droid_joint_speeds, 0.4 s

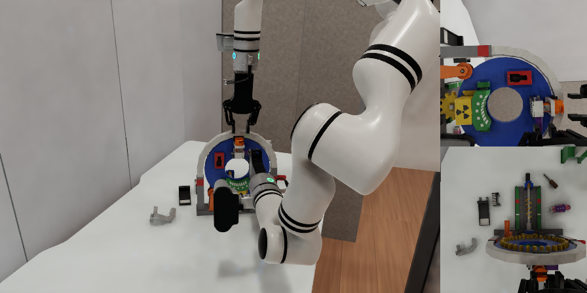R joints 126 86 -8 59 -36 66 121, 339 0 251, 4 -1 -100, -91 -41 -3, 30. L joints -28 -96 0 -51 -46 -73 -278, 304 20 187, 40 -91 2, 0 3 100, 17. Camera 117 763 515, 32 -88 -37, -94 -34 0

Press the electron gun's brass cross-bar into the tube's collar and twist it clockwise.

[0.03, -0.04, 0.02, -0.01, 0.02, 0.06, -0.01, 0.53, 0.04, 0.04, 0.02, 0.00, 0.02, -0.06, -0.01, 0.75]
